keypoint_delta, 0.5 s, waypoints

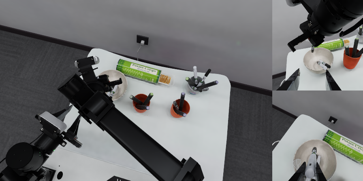R -130 578 251, -3 67 74, 97 -15 17, 15. L -202 567 124, 51 18 84, 84 9 -53, 39. Camera 780, 0 94 33, 100 0 0

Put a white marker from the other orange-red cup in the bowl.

R487547491513497503485502498 L501499500503501498495501502
